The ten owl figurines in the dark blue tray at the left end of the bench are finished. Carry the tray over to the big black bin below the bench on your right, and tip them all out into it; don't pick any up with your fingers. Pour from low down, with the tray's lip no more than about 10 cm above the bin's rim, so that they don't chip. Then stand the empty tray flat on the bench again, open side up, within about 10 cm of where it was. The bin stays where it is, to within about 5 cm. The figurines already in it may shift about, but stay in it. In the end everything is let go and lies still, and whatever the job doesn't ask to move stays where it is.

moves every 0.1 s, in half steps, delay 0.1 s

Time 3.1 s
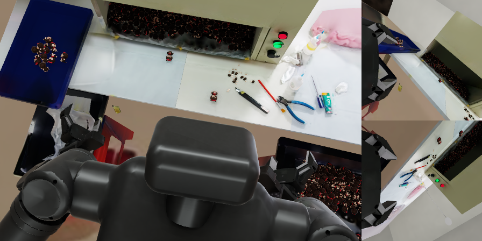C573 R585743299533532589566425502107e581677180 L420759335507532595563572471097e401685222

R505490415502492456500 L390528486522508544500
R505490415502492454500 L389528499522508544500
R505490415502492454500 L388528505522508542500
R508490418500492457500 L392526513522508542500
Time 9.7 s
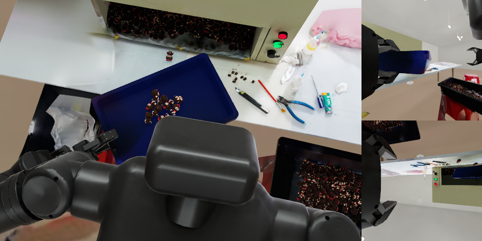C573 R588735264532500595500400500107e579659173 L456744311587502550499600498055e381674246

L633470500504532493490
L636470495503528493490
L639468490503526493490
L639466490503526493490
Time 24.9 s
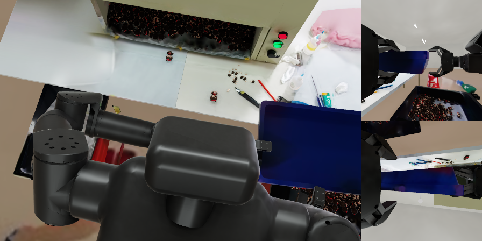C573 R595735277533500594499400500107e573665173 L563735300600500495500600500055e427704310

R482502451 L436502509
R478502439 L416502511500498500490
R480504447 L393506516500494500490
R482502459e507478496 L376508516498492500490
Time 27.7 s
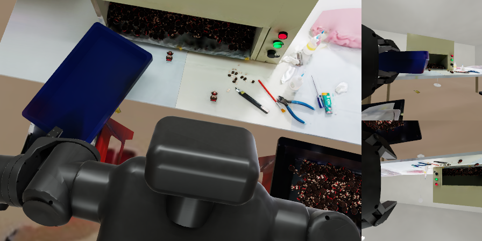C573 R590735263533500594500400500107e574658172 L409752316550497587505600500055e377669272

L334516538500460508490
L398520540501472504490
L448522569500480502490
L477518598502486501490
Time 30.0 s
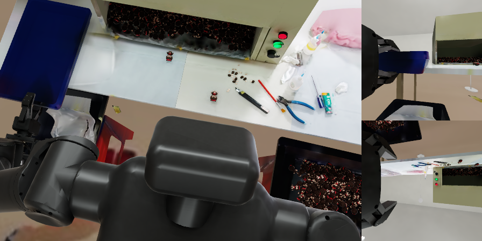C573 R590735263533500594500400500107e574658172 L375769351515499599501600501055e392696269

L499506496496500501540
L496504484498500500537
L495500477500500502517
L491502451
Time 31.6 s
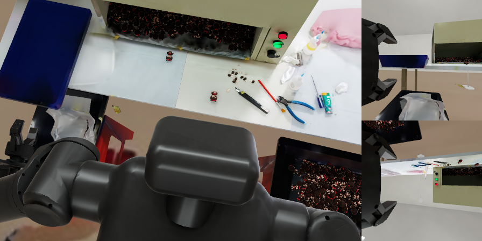C573 R590735263533500594500400500107e574658172 L372770330515500599501600500096e390693260

hold
hold
hold
hold
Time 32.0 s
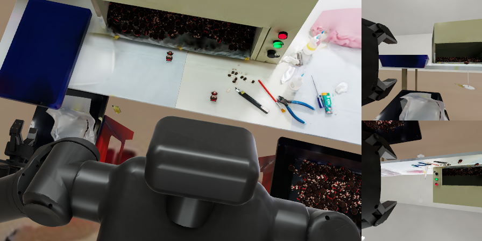C573 R590735263533500594500400500107e574658172 L371770330514500599501600500096e390693260

hold
hold
hold
hold
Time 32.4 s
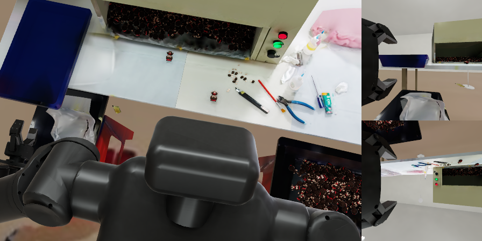C573 R590735263533500594500400500107e574658172 L371770330515500599500600500096e389693259

hold
hold
hold
hold
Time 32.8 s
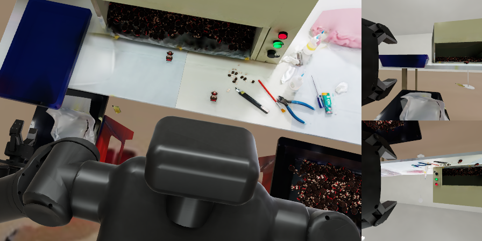C573 R590735263533500594500400500107e574658172 L371770330515500599500600500096e389693259

done
